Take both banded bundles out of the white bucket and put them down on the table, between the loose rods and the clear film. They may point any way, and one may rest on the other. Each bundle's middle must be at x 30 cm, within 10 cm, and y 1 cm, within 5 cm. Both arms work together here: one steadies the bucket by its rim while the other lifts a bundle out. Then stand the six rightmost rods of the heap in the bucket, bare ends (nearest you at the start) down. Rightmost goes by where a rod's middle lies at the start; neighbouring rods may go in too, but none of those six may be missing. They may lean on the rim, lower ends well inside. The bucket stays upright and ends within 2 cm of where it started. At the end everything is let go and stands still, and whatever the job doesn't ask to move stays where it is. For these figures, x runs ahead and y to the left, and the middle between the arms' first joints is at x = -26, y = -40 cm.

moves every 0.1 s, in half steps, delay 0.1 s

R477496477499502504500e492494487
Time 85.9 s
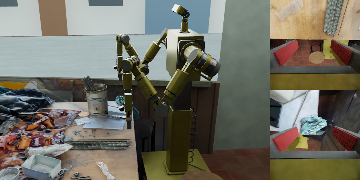C519 R470677816499600499484501599085e512647833 L498677607502600501492500600084e542647600

R423482422498510516500e471476456
R370456363498514532500e453456424
R350432334499514540500e447440407
R368420346499510540500e456438414
R416438399500504528500e475456442
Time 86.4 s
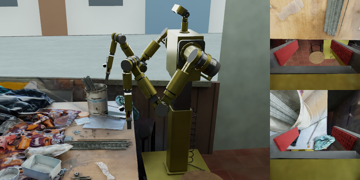C519 R442666787475597499496500600084e504639820 L498677607502600500492500600084e542647600

R469474458500500512500e491484477
R497496492
hold
hold
hold
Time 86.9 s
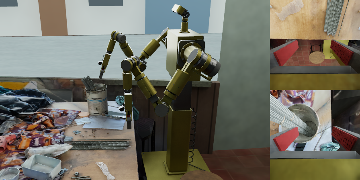C519 R435660777466594498496501600084e501633812 L498677607502600500492500600084e542647600

L498502504e500500500
L487504510502500502500e500502502
L473508521503502506500e501504504
L462514531505504511500e503506506
L451518540506504513500e503506508
L441520551508504513500e501506510
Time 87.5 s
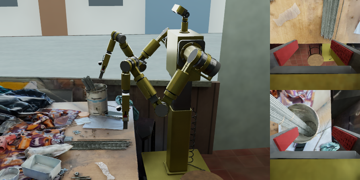C519 R435660777466594498496500600084e501634812 L490679612496600503493496600084e542648601

L434520560510504515500e500506512
L427520569512504520500e502508512
L422520577514506520500e504510515
L421516585513506522500e502508516
L418512592513506524500e504510517
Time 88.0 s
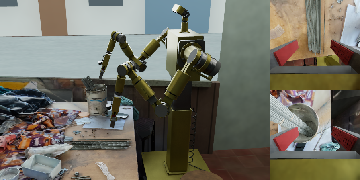C519 R435660777466594498496500600084e501634812 L470684631478596515500485599084e543650604

L417510598515508524500e504510519
L419506603517508526500e504510519
L424500605517508526500e506512519
L430494610517508526500e503510521
L433488613517510528500e505510521
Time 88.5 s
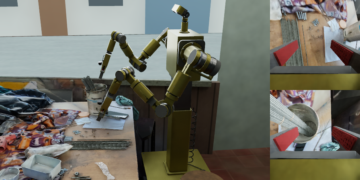C519 R435660777466594498496500600084e501634812 L446685659456584532513471595084e544653609

L442482612517510528500e505510521
L450476613519510527500e505510521
L458470612519510527500e505508521
L466466609519510527500e505508521
L477464604519510525500e505508521
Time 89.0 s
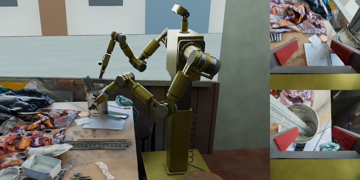C519 R435660777466594498496500600084e501634812 L430677690439561550531461586084e545655614

L486460597517508522500e506508519
L492458592517508522500e506508519
L499458585517510522500e508508517
L504460577516510520500e506506515
L508462567514508516500e504504515
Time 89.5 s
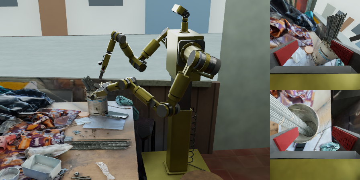C519 R435660777466594498496500600084e501634812 L427665716433537564548455575084e547657619

L511466556512506514500e504504513
L512470546510506513500e505504509
L511476538509504511500e503504508
L509484525507502507500e503502506
L506492515e501500504
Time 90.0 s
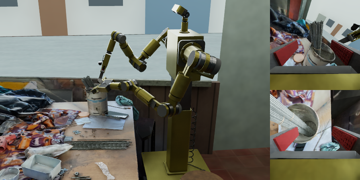C519 R435660777466594498496500600084e501634812 L429657728433522571557455568084e548658622

L501498504e500500502
hold
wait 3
R494510503500500500476 L495506509500502500486
R489522507500500500476 L490510519500502500486
R489524509500500500482 L489510521500500500490
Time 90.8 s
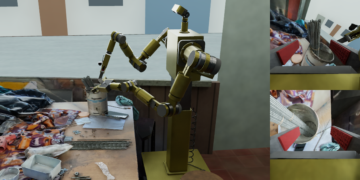C519 R434661777466594498496500600069e501634813 L429658731433520572558454567075e548658623

R491524509 L491510521
R493518507500500500505e497502522 L492508517
R491516505500500500479e497500524 L492508515500500502489
R491518507500500500479 L492508515500500502488
R493518507500500500485 L492508515500500500491
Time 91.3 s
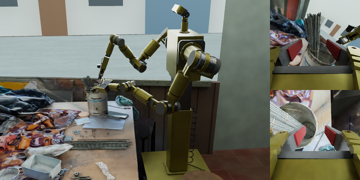C519 R431667779465594498496500600043e502636818 L427660737433519572559454567061e546657628

R493516505 L492506513
R493512505 L494506513
R495512505 L495506511
R496512503 L495504509e490492499
R496510503 L497504508e490494497
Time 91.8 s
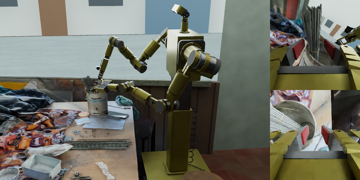C519 R430671780465594498496501600035e503637819 L425662740433519572559454567055e545656631

R496508501500500498479 L497502510500500502492
R496508499500500498479 L495502507500500500492
R498508500500500500486 L495502505500500500493
R498508500 L493500505
R498506500 L495502505
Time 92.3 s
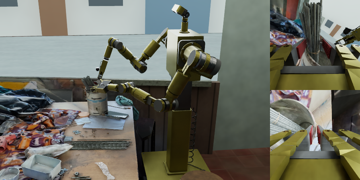C519 R429673780466594498496501600011e503638820 L424663742433519572559455567045e543655632

R498506500 L496502503
R498506500 L496500503e491492495
R498504502 L498500504e491492495
R498504502 L497500506
R498504500 L498500504
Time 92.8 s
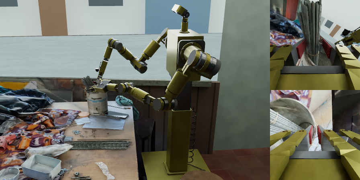C519 R428674780466594498496501600012e503638820 L423662743433519572559455567045e542653632

R498504500 L498500504
R500504500 L496502503
R500504500 L498500504
R498504500 L498500502
R498504500 L496500503
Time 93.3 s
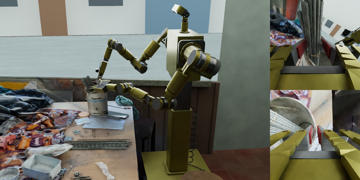C519 R428676780466594498496501600012e503639820 L422663744433519572559455567045e541653633

R498504500 L496502503
R498504500500500500487 L498500502500500500460
R500502500500500500487 L498500502500500500460
R500502500500500500494 L500500502500500500467
L500500500500500500467
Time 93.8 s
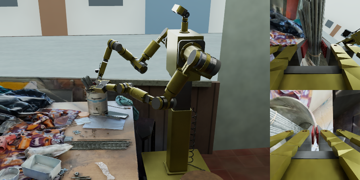C519 R427676780466594498496501600005e504639820 L421663744433519572559454567034e540652633

L500500500500500500467
hold
L498486498
L494470497
L487440492
L483414490
L479400489
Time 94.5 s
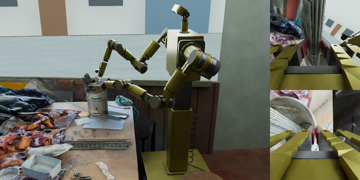C519 R427676780466594498496501600005e504639820 L420656743433521571559456568034e537649632

L477396489
L477392489
L479392489
L482394484
L483396478e459434471
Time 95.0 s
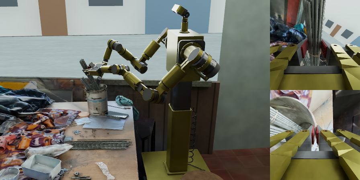C519 R427676780466594498496501600005e504639820 L414629740433520571559455568034e526636627

L490400465e465438459
L498406451
L503416446
L505420446
L503442460
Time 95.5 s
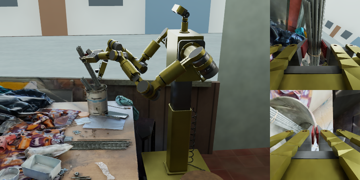C519 R427676780466594498496501600005e504639820 L413605728433520571559455568034e519622617

L501464474
L502482488
L500492498
hold
hold
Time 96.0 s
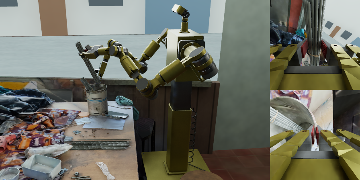C519 R427676780466594498496501600005e504639820 L413598724433520571559455568034e518618611

L498508484498498498490e501500490
L491538440491492491490e506500465
L486574383482484486490e515500431
L489602329474478481490e527498401
L503618287469474476490e541492382
L523624253465468473490e554484372
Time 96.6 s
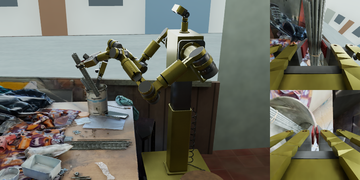C519 R427676780466594498496501600005e504639820 L412616695428540557543461581034e523617596

L546618232463464471490e567474369
L570602231461466471490e576464377
L589582241461466473490e580458389
L600560267465466475490e580456407
L597540303470472480490e572458426
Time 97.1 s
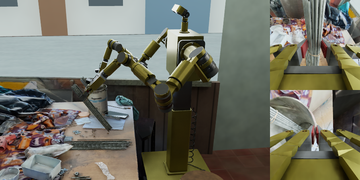C519 R427676780466594498496501600005e504639820 L431644625432572514506487599034e540609565

L581522357478480485490e557466449
L549510417487486490490e532478472
L516502470496494498490e511490489
L502498496
hold
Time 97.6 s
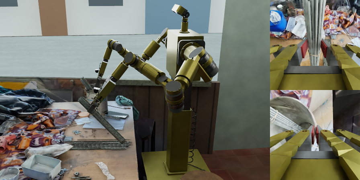C519 R427676780466594498496501600005e504639820 L445648599439579495492500600034e551603554

hold
hold
L496506498e498502502
L486524496501500494490e489508509
L477548493501500490490e480516518
L469570492502498488490e473524525
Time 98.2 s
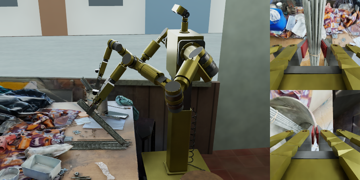C519 R427676780466594498496501600005e504639820 L444651597441580494491501600034e551603555

L467590490500498482490e466528532
L469606492501498480490e463532540
L474616495503498480490e464536544
L484624498503500478490e464536548
L492626503503500476490e463534552
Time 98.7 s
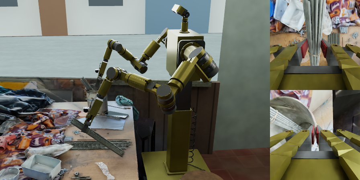C519 R427676780466594498496501600005e504639820 L436679595456590495490501600034e541612565

L499622506503500478490e465530554
L509614509503500480490e469528551
L515600510503500480490e474524547
L517582508502500484490e479520542
L515560508501500490490e486514529
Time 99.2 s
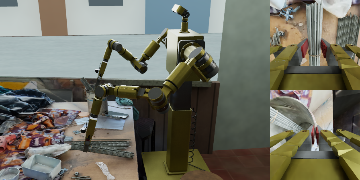C519 R427676780466594498496501600005e504639820 L436707596473596497491501600033e533619577

L511534505501500494490e492508517
L506512503e495502507
hold
hold
hold
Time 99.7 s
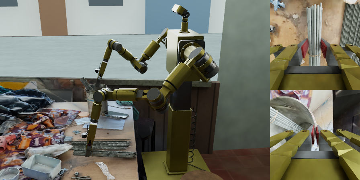C519 R427676780466594498496501600005e504639820 L439716597478597497492501600033e531621581

hold
L498510500500500498504
L496520499
L496520501500500498514
L496518499e495518524
L498512500500500498516e497518520
L499508504500500498508
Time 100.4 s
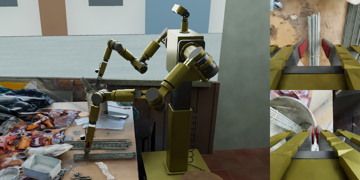C519 R427676780466594498496501600005e504639820 L437719597478598498491500600044e530622585

hold
hold
L502486500
L502472500
L498452514
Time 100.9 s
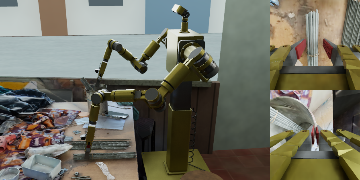C519 R427676780466594498496501600005e504639820 L437718598480598498492501600048e529623586

L497434524
L494430546500500502507
L496434562500500502507e488492519
L497434568500502500509e482492528
L495434572502502500506
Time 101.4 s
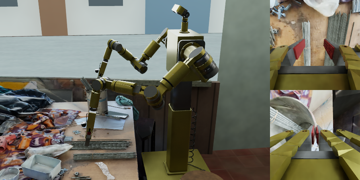C519 R427676780466594498496501600005e504639820 L437701608480598497491501600054e527619587

L493436570500502500507
L494438566500502500505
L496454548500500502505
L498472530
L500488516
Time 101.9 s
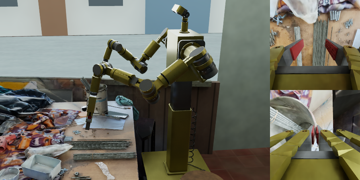C519 R427676780466594498496501600005e504639820 L436687623479598498492501600060e522614593

L499498504e499508510
Le501508508
hold
hold
hold
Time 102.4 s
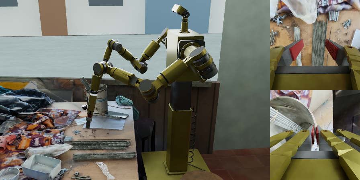C519 R427676780466594498496501600005e504639820 L436685625479598497491501600061e522615595

L495502505502502500500e499502504
L485510526505504505500e501510508
L473522553509506509500e502520514
L466532576512510514500e503532521
L459534602516514518500e509542527
L456534623519516523500e510548534
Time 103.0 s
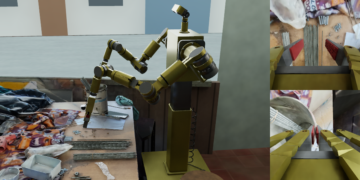C519 R427676780466594498496501600005e504639820 L429690638470595507498492600061e522620599

L456530642525516525500e515554538
L460522654527518528500e519558543
L465510663528518530500e522558547
L475498668530516530500e528560550
L485482665532514530500e532558552
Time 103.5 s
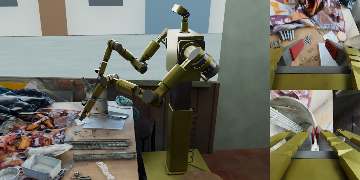C519 R427676780466594498496501600005e504639820 L416694680449578536520471593061e527634610

L496466663534514531500e536558553
L503454650534512531500e538552551
L511442634534508531500e540548549
L518436615533506528500e541544545
L522434598529506526500e537536543
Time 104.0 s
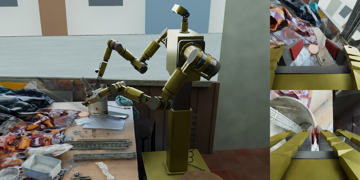C519 R427676780466594498496501600005e504639820 L415681720435543562542453577061e536648623

L522434579527504524500e535530541
L521438559524502519500e532524534
L519450543518500514500e527518528
L515464528515500512500e520514521
L510480515507500507500e511508511
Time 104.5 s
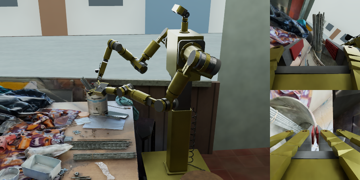C519 R427676780466594498496501600005e504639820 L420664738431515571555447565061e544655633

L503494504e503502504
hold
hold
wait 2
L498502504
L495502505
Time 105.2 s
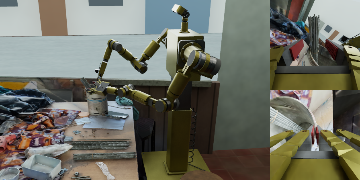C519 R427676780466594498496501600005e504639820 L421663739430512571555446564061e545656634

L493504511500502498500
L490506517
L488508519498502498496
L489508521
L487506521500500498495
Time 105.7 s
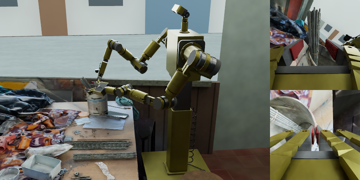C519 R427676780466594498496501600005e504639820 L419665743432514572555446563059e542653636

L487506521
L486504518500502500493
L484504518498502500493e474474511
L486504514498500500483
L488500513500500500489
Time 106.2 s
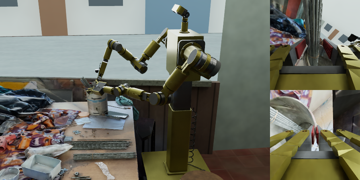C519 R427676780466594498496501600005e504639820 L415666748432514572555445563046e537647640

L493500507500500500472
L498500502500500500481
L500500500500500500474
L500498502500500500474
L499486496500500500468
